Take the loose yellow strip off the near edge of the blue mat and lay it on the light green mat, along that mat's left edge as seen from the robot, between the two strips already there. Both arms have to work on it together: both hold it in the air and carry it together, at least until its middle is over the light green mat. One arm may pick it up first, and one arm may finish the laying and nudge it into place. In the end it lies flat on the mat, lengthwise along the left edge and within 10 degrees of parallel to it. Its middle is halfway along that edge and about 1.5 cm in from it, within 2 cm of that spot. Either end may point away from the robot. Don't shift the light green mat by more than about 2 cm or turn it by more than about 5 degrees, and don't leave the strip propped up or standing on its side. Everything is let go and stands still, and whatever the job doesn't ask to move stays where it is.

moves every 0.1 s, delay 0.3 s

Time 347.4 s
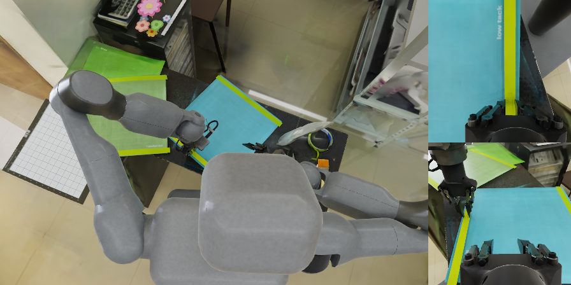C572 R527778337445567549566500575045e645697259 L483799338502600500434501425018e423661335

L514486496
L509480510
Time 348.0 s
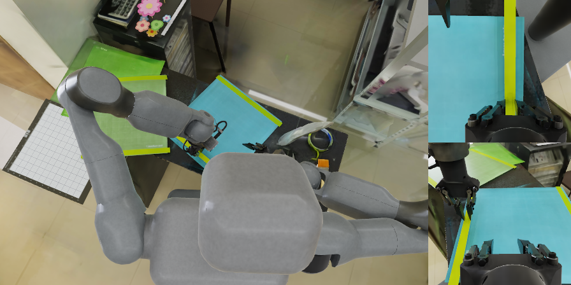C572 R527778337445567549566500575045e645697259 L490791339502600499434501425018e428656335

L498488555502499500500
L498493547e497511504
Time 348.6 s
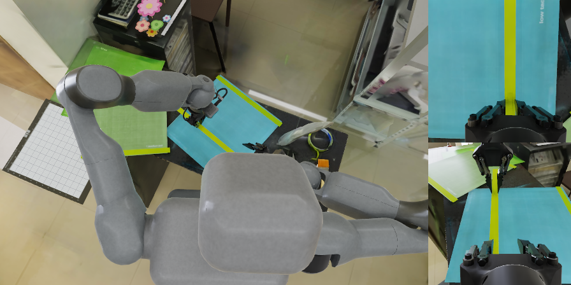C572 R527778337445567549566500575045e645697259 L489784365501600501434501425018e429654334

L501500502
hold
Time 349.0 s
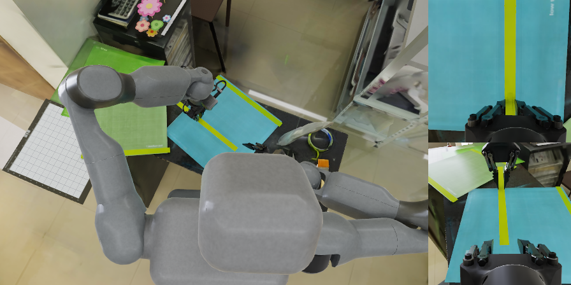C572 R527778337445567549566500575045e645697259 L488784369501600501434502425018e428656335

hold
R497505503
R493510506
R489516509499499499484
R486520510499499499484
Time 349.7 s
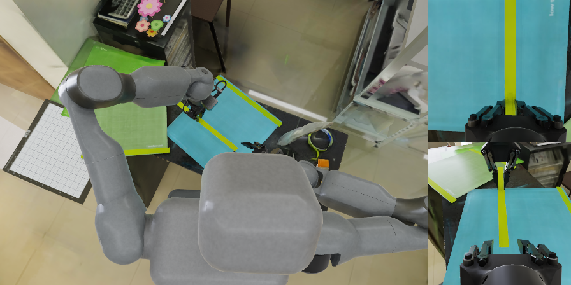C572 R524781339445568549566500575041e644701264 L489784369501600501434502425018e428656335

R492510504 Le494507501
R496506503
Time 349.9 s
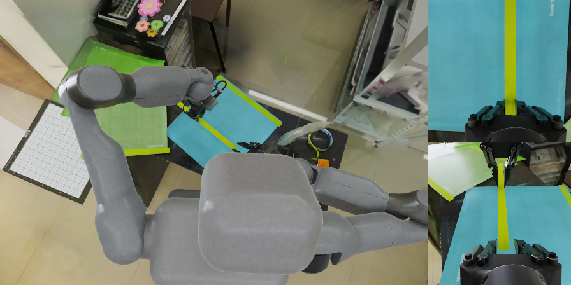C572 R522784342445568549566499575030e643705268 L489784369501600501434502425018e428656335

R499503501500500500482
R500502501500500500482
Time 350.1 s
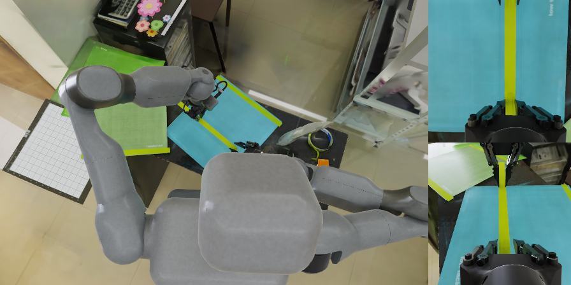C572 R520786343445568549566500575030e642707270 L489784369501600501434502425018e428657335

R501502500500500500487
R501502500500500500494
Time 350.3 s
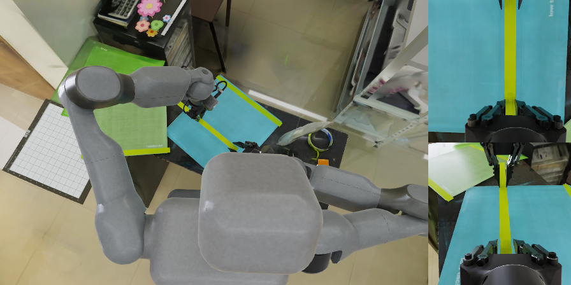C572 R519786343445567549566500575025e642708271 L489784369501600501434502425018e427657335

R501502500499500500494
R501502500499500500494
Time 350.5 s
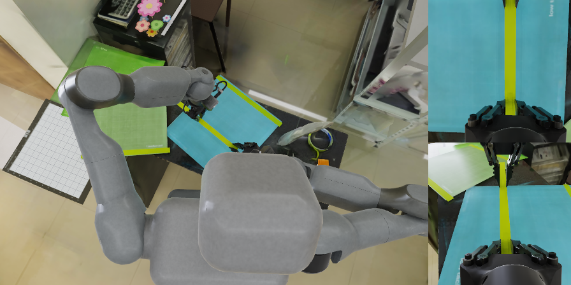C572 R519786343445567549566500575018e641708271 L489784369501600501434502425018e427657335

R501501500500500499504 L500499501501500500514
R501501500
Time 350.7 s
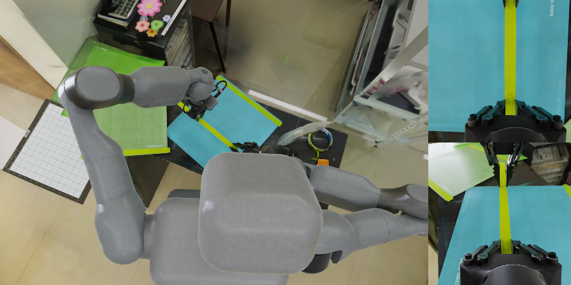C572 R519786343444567549566500575018e641708271 L489784369501600501434502425018e427658335

hold
L501500499500500500493
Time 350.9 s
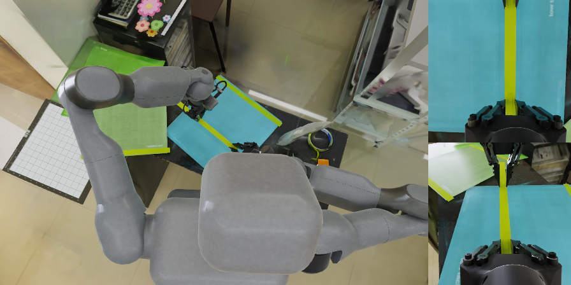C572 R519787343445568549566500575018e641708271 L489784369501600501434502425021e427658335

L501500499500500500491
L501500499500500500493
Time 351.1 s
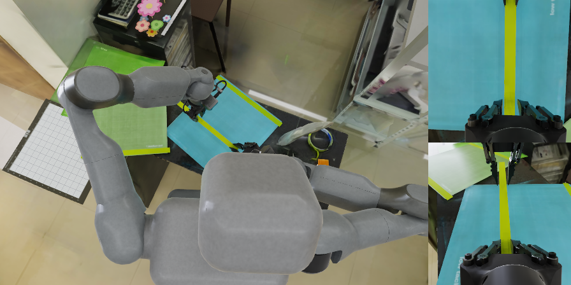C572 R520787343445568549566500575018e641708271 L489784369501600502434502425030e427658335

hold
hold
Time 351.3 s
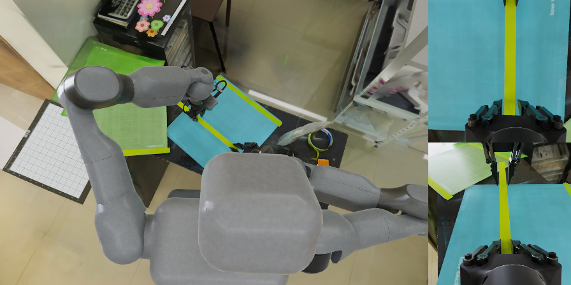C572 R520787343445568549566500575018e641708271 L489784369501600502434502425024e427657335

hold
hold
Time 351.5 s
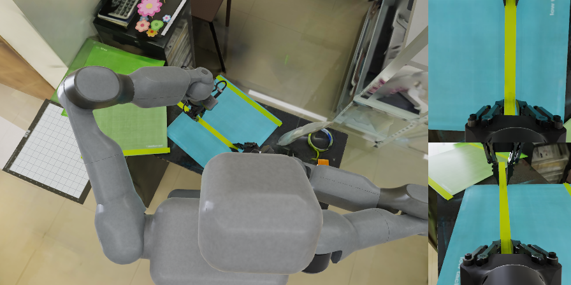C572 R520787343445568549566500575018e641708271 L489784369501600502434502425022e427657335

L500502500
L500504500
L500503500500500500487
L499502500500500501487
L499501500500500501491
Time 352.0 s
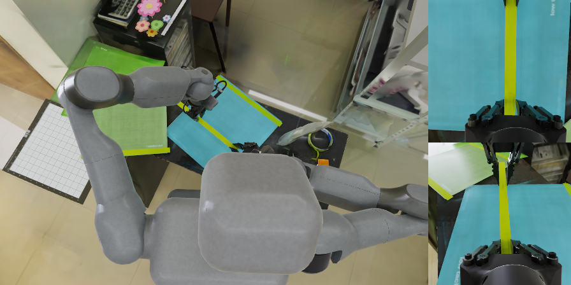C572 R520787343445568549566500575018e641708271 L489784369501600502434502425022e427658335

Le498504501
Le497504501
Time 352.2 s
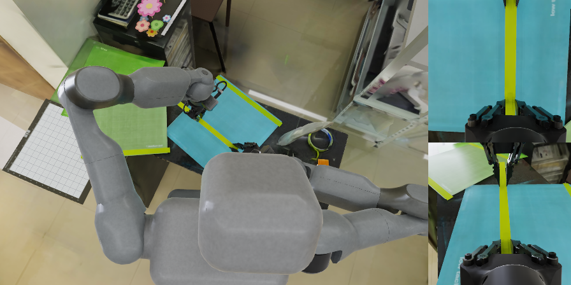C572 R520787343445568549566499575018e641708271 L489784369501600502434502425012e427658335

hold
hold
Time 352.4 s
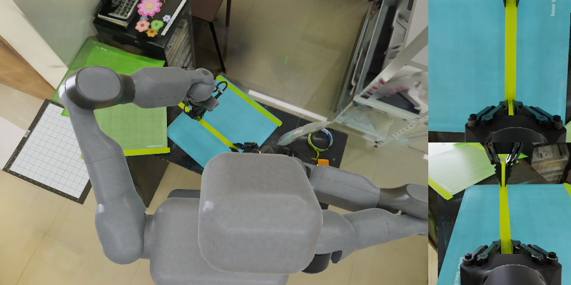C572 R520787343445568549566499575018e641708271 L489784369501600502434502425010e427658335

hold
hold
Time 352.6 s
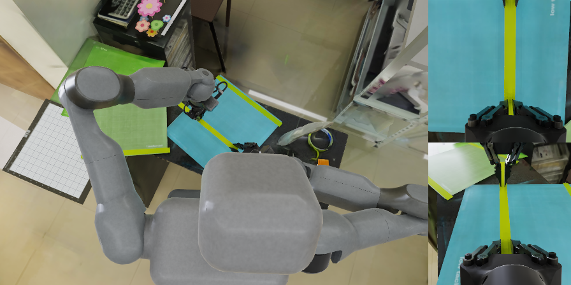C572 R520787343445568549566499575018e641708271 L489784369501600502434502425010e427659336

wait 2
L500500500500500500515
L500500500500500500515
L500500500500500500511
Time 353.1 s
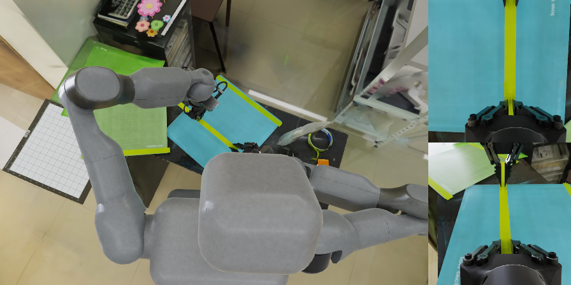C572 R520787343445568549566499575018e641708271 L489784369501600502434502425010e427659336

hold
hold
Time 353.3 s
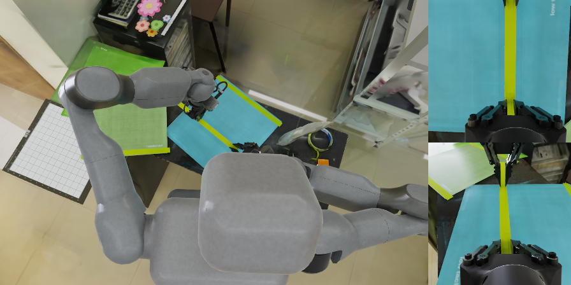C572 R520787343445568549566499575018e641708271 L489784369501600502434502425022e427659336

hold
hold
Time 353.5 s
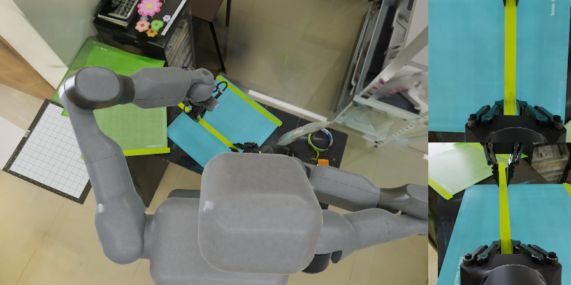C572 R520787343445568549566499575018e641708271 L489784369501600502434502425024e427659336

L500503500
L500506500
L500504500
L500502501500501500485
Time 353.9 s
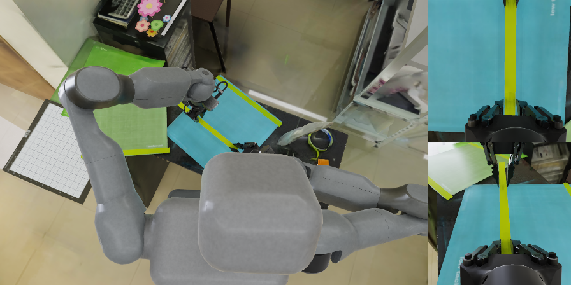C572 R520787343445568549566499575018e641708271 L489785369501600502434502425024e427659336

L500500501500501500485
L500500500500500500489
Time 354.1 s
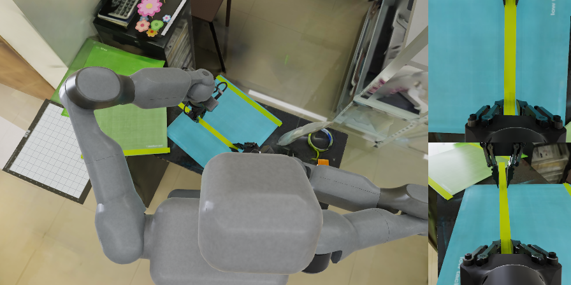C572 R520787343445568549566499575018e641708271 L489786369501600501434502425024e427660336

L500501500500500500492
L500501500500500500492
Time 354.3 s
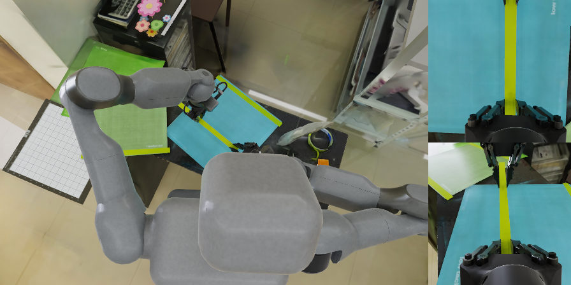C572 R520787343445568549566499575018e641708271 L489786369501600502434502425018e427660336

L500501500500500500492
hold
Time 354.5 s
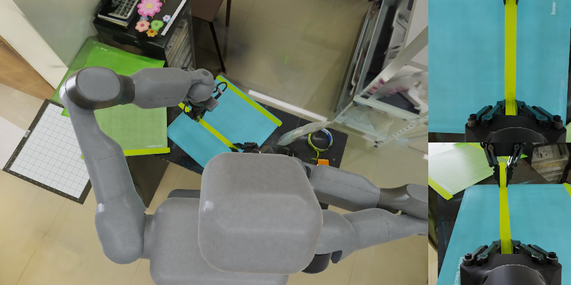C572 R520787343445568549566499575018e641708271 L489786369501600502434502425018e427660336

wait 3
R495500501 L494500501
R489500501 L489500501
R475500502 L476499502
R466500503500501501500 L467499504500501500490
R452499504 L454499505
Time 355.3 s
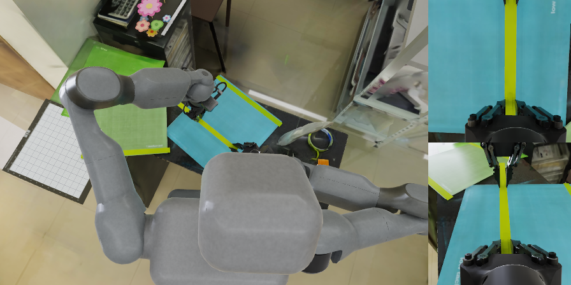C572 R518787343445568549566499575018e640710273 L487786369501600501434502425018e425660335

R444500504499501501500e462537554 L446500506500501500490e459504482
R439500505e453534558 L441500506500501501490e456507479
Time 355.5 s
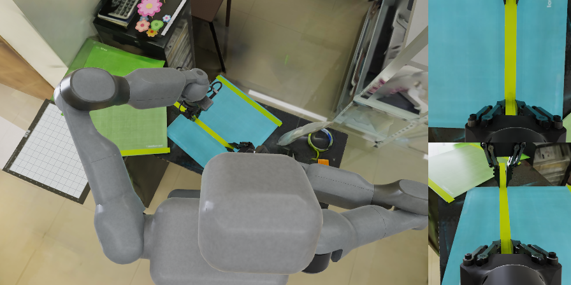C572 R512787344446568549567499574018e637715279 L481786370501600502433502426018e421659334

R438500504500500500500 L442500505
R438500504 L442500506500501501490
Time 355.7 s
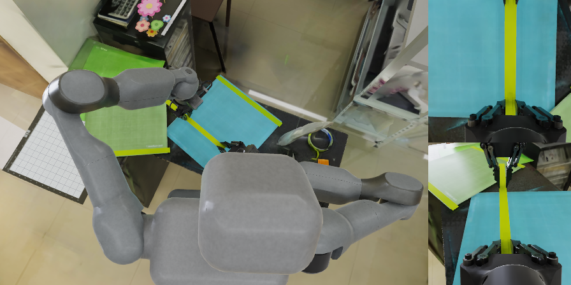C572 R501787345446568550568500573018e630722288 L471786372502600502432503427018e414659330

R437500504500500501500e439521548 L441500506
R438500505500501501500e438512546 L442500506500501501490e466510476
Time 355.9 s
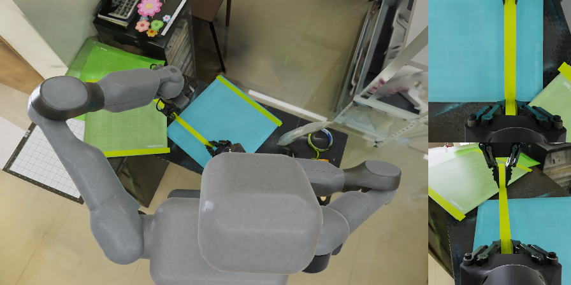C572 R490787346447568550569500573018e620729298 L460786373502600502432503427018e406660326

R439499505 L442499507e467513476
R446499504501500500500 L450499506500500500490
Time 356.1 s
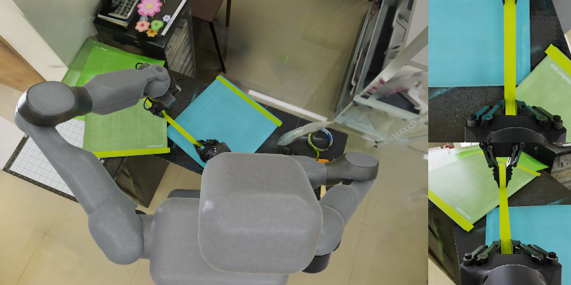C572 R478787346447568550569501572018e609734307 L449786374502600502430502428018e400661322

R453500504500501500500e449500526 L456499505
R465499503e461493523 L468499504500500501490
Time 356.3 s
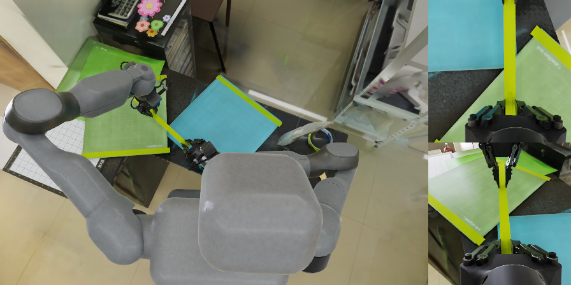C572 R467787347447568551570501572018e598737314 L437786375501600502430502429018e394663317

R474499503 L476499504
R484499502 L486498503e492506494
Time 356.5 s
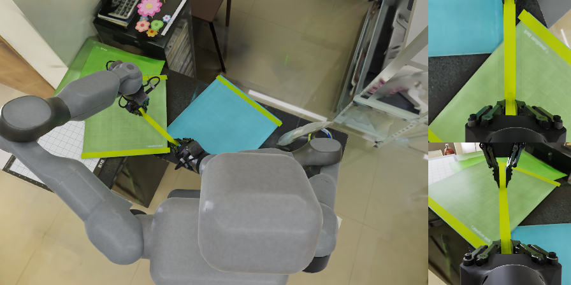C572 R458787348447568551570501571018e588738318 L429786376501600501429502429018e390664313

R489500501 L491499501e493506495
R494500501500501500540e491492508 L496499501500501499490
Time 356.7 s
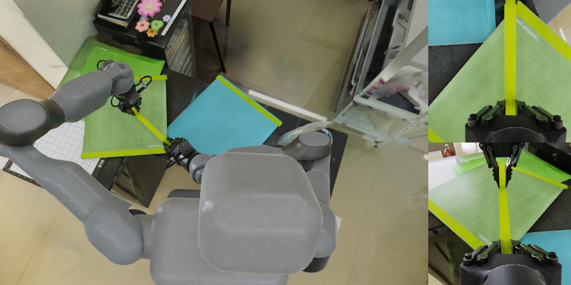C572 R453787349448568551570501571018e582737321 L424786377500600502429501429018e388665312

R495501500500502500540e491492508 L498499501
R494501500501502499532 L497500502500502500490
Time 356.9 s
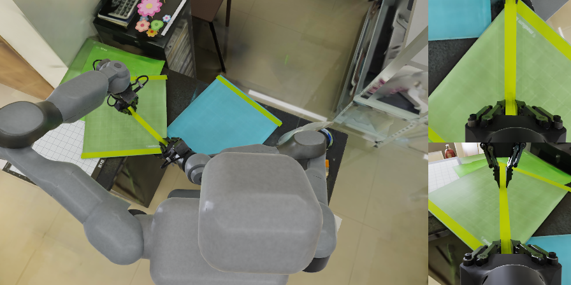C572 R450787349447568551570501571018e579737322 L421786377500600501430501429018e387665311

R493503498500502499513 L496500502500503500490
R498488498 L490502502500506500490
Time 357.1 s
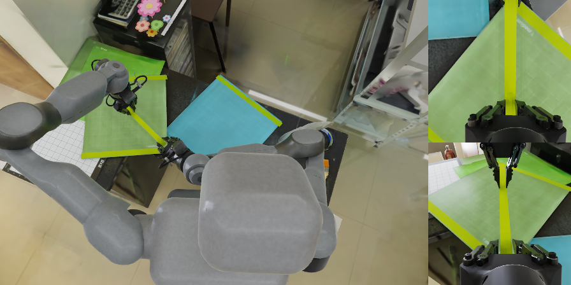C572 R449787349448568552571501570047e578736324 L421786377501600501429501430018e386666311

R505473500 L485503502500508500490
R515465504 L474506502500511500490
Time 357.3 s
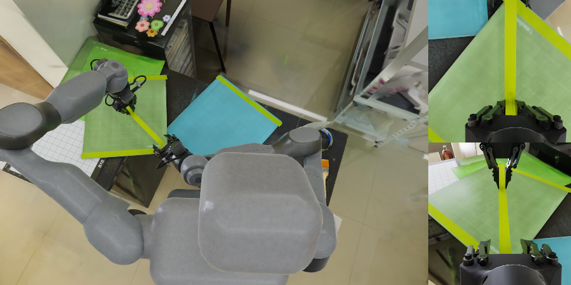C572 R448787348449568553572500569059e576735324 L420786377501600501427501431018e386666310

R524469506e523475509 L468507504500514500490
R528480507e526473507 L455509505500518500490
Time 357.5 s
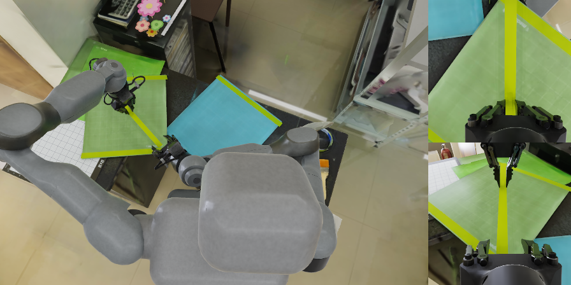C572 R449782347449569552572501569059e576734325 L417787378501600501423501436018e386666310

R527485508 L448510506500521500490e485518485
R526491506 L441510506500520500490e502494500
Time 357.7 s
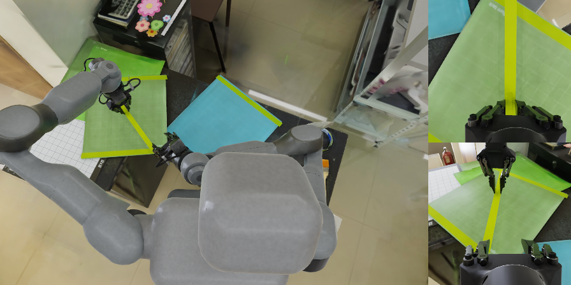C572 R452776348449568552572501569059e579730326 L411788378501600501416501445018e384667308

R526492505 L444508508500520499490
R527494506e527480497 L443502507500519502490
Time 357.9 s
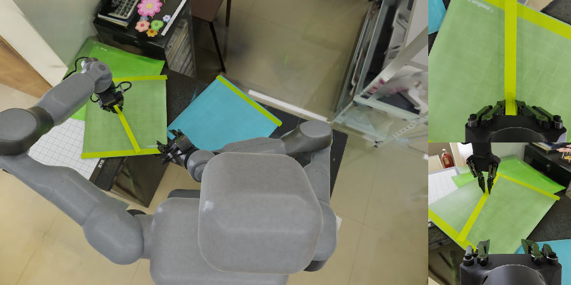C572 R457773349449568553572501569059e584726327 L400791379500600500408500460018e383669307

R528495506e528478497 L439501503499518503490e531481525
R524497506 L447501501499513503490e517496515
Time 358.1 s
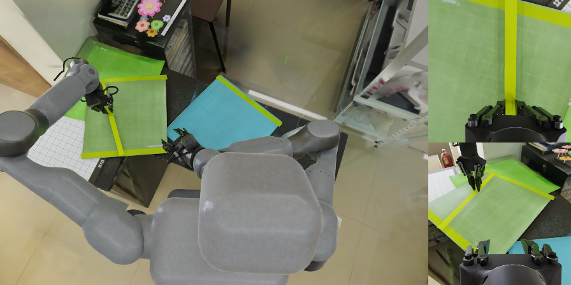C572 R462771350449568553572501569059e589724326 L393793381504600501404504472018e386666310

R519498504 L463501502500508502490
R512500502 L481501503501506500490
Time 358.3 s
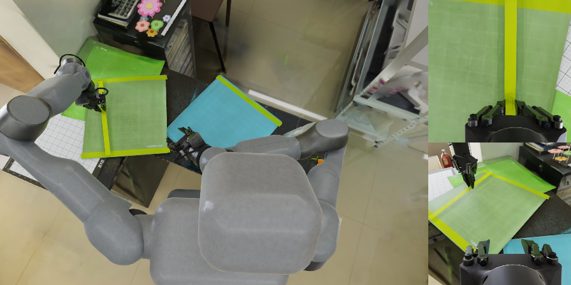C572 R467770350449568552572501569059e594720326 L382794382503600501401504486018e392661315

R509500502 L487500503501503500490e506501506
R505501502e503492501 L493501501e507499507
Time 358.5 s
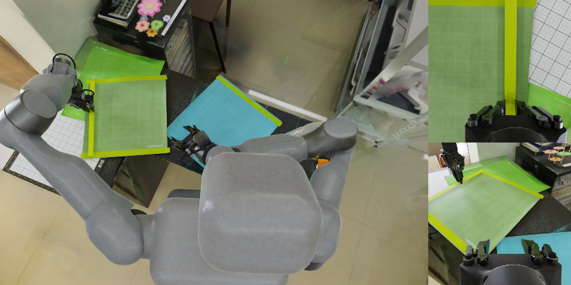C572 R470770351449568553572501569059e598718325 L374794382502600500400502493018e394661317

R503501501e501493502 L497500501
hold
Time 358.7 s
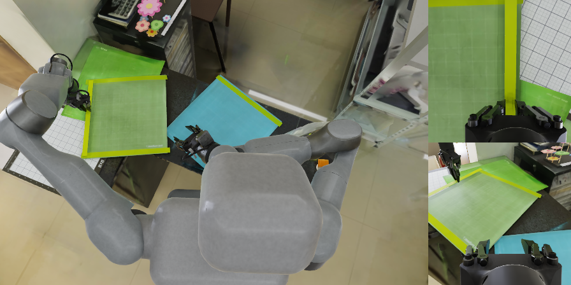C572 R472770351449568553572501569059e599717324 L372794383503600501400503495018e394662318

hold
hold
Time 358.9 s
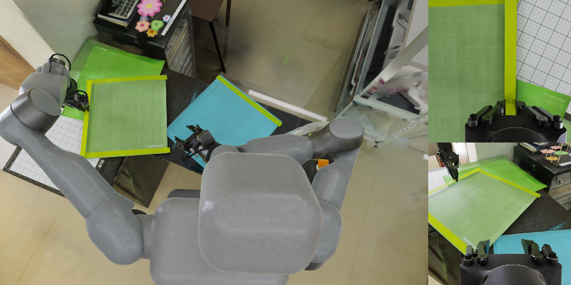C572 R472770352449568553572500569059e600716324 L371794383502600501400502496018e395662318

L501502501
L502505502500501501490
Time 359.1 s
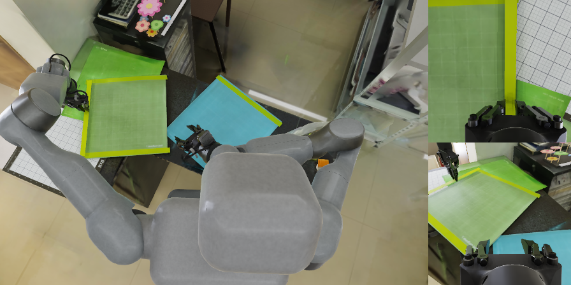C572 R472770352449568553572500569059e600716324 L371795383502600501400502495018e396662319

L502506502
L503505502
L501504502
L501504502e506502506
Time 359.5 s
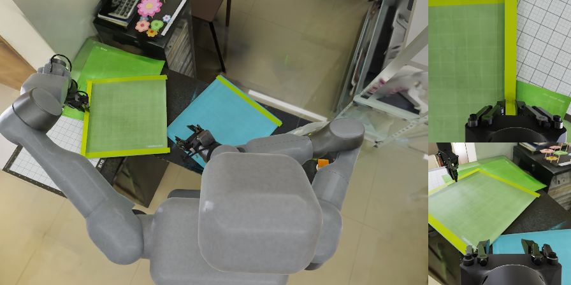C572 R472770352449568553572500569059e600716324 L371796383501600500400501496018e396663319

L502504502e506502506
L500504500
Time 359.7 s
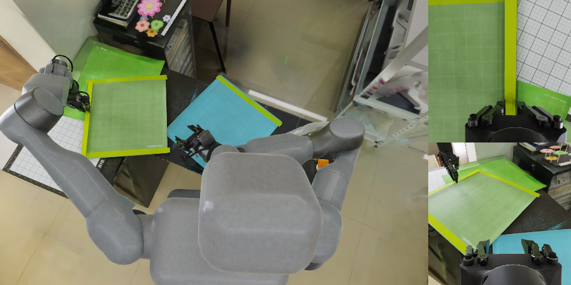C572 R472770352449568553572500569059e600716324 L371797383501600500400501496018e397663320

L499504499
L499503500
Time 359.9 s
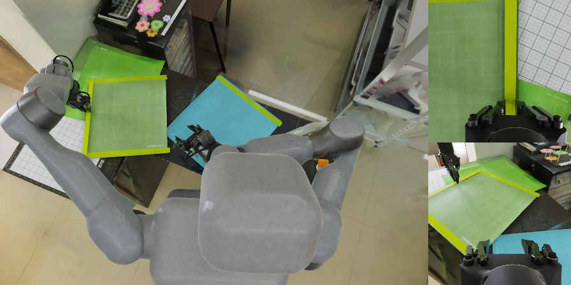C572 R472770352449568553572500569059e600716324 L372797384501600501400501496018e397663321

L500500500
L500500500
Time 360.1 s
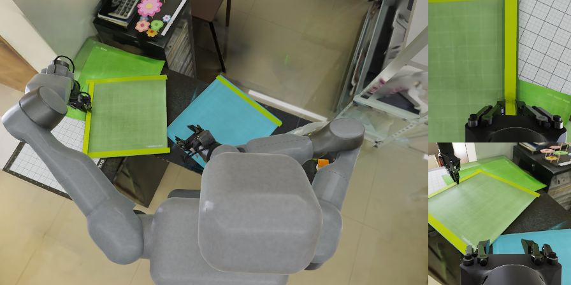C572 R472770352449568553572500569059e600716324 L372798383501600501400501496018e398664321

hold
hold
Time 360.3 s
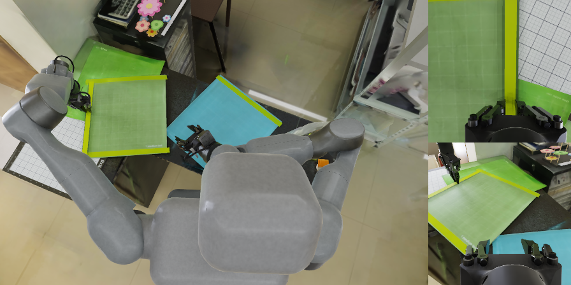C572 R472770352449568553572500569059e600716324 L371798384501600501400501496018e398664321

L500500500500500500514
L500499500
L500498500500500500512
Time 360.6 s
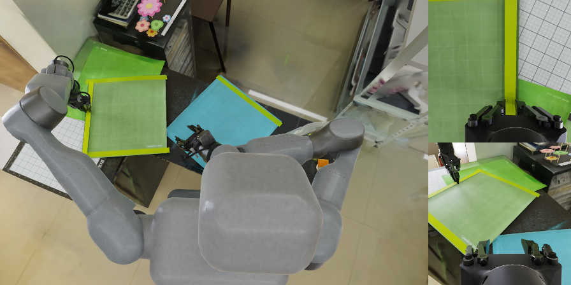C572 R472770352449568553572500569059e600716324 L371798384501600501400501496018e398664321

L500498499
L500493499
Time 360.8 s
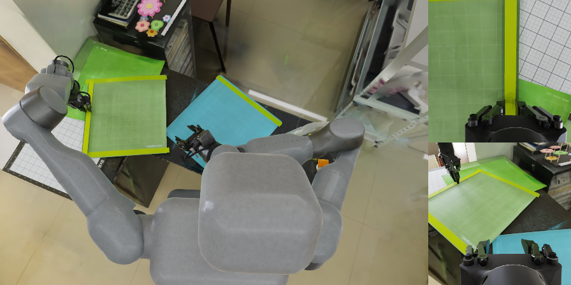C572 R472770352449568553572500569059e600716324 L371798384501600501400501496027e398664321

L500489499
L500478499
